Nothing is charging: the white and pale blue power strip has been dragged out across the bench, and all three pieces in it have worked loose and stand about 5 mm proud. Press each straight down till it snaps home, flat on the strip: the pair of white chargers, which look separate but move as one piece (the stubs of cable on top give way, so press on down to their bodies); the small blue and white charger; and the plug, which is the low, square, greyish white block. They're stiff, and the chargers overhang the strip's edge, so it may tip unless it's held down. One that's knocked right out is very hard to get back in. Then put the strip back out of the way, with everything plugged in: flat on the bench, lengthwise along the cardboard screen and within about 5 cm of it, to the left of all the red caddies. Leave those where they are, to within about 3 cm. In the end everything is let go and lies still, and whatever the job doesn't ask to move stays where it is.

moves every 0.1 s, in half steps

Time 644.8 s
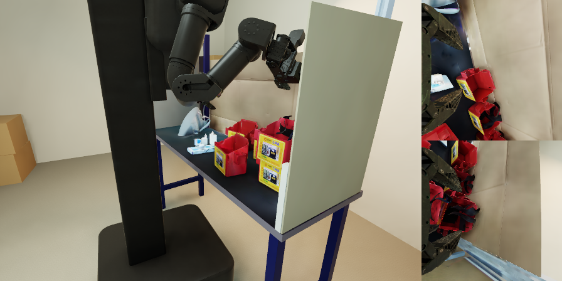C519 R591530471561557556568499427095e481523427 L508568584578558524528503404095e384497538

L495516493495500509486
L491532486490498518486
L495540479487498523466e514530545
L493548475485498529472e526544555
L494550473483500531460
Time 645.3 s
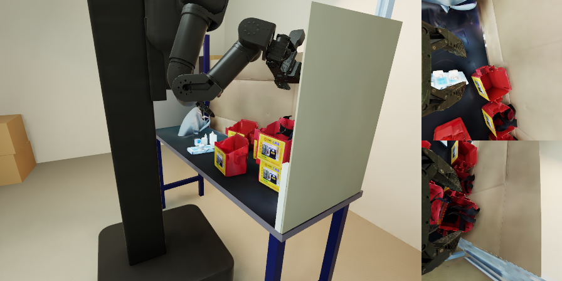C519 R591530471561557556568499427095e481523427 L502580579561577518530498405060e388503545

L497544476483498528471
L506524487491498516481e538540524
L508518491494498513470e533532527
L495530488492500517475
L501526490492500515483
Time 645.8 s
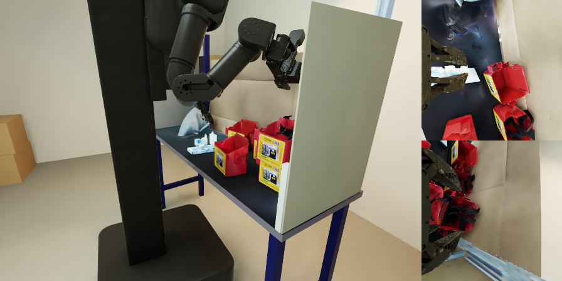C519 R591530471561557556568499427095e481523427 L501589575546588511532495405017e398513549

L501520490492500512494
L503512494495498506500
L501510496496498504485e511508518
L497512494496500507486e511508524
L496514504498500509492
